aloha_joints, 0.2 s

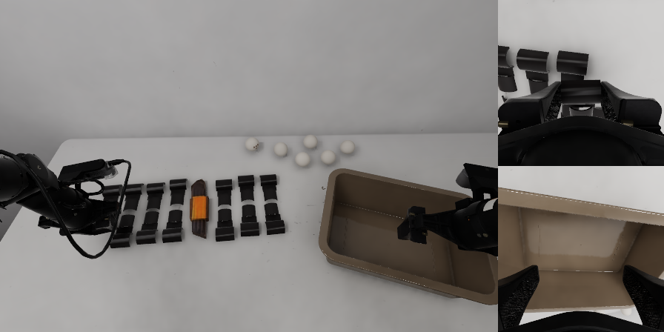R joints 0 70 -35 8 40 4, 241 -277 141, 31 9 -95, 13 98 13, 98. L joints 17 101 -47 -18 33 19, 310 347 70, 20 -7 -98, -15 98 -10, 42. Camera 17 31 586, 66 1 -75, 0 -100 -2
[0.295, 1.757, -0.826, -0.309, 0.576, 0.337, 0.42, 0.002, 1.222, -0.602, 0.138, 0.700, 0.062, 0.99]

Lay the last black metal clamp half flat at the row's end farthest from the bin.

[0.357, 1.780, -0.805, -0.185, 0.512, 0.395, 0.32, 0.023, 1.254, -0.614, 0.048, 0.648, 0.030, 0.99]
